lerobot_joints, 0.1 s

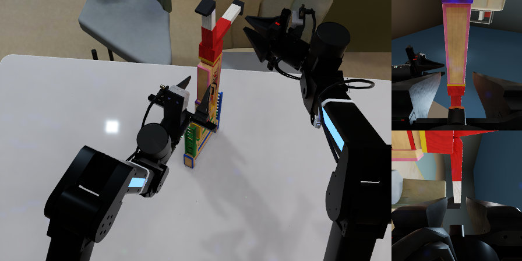R joints -2 123 99 25 -51 86, 608 -154 440, 68 73 0, 0 0 100, 31. L joints -28 131 67 80 4 -3, 520 -40 345, 83 -51 21, 53 85 -1, 51. Camera 6 -11 1023, 50 -2 -86, -4 -100 1
{"right_j1.pos": -1.9, "right_j2.pos": 123.0, "right_j3.pos": 98.9, "right_j4.pos": 25.3, "right_j5.pos": -50.7, "right_j6.pos": 86.0, "right_grip.pos": 37, "left_j1.pos": -27.8, "left_j2.pos": 131.2, "left_j3.pos": 67.4, "left_j4.pos": 79.7, "left_j5.pos": 4.0, "left_j6.pos": -3.2, "left_grip.pos": 61}

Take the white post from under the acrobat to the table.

{"right_j1.pos": -4.3, "right_j2.pos": 121.3, "right_j3.pos": 96.3, "right_j4.pos": 26.3, "right_j5.pos": -52.7, "right_j6.pos": 85.9, "right_grip.pos": 38, "left_j1.pos": -27.7, "left_j2.pos": 127.0, "left_j3.pos": 58.0, "left_j4.pos": 79.1, "left_j5.pos": 4.1, "left_j6.pos": -2.5, "left_grip.pos": 62}
